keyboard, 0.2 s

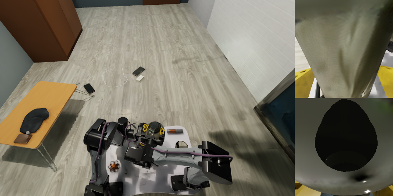R 23 668 328, 23 11 97, -97 2 23, 64. L -6 808 340, 99 5 -15, -15 -1 -99, 94. Camera 881, -2 78 62, 100 2 0

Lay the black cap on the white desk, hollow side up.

R> r18 s8 q2 x41 L> x15
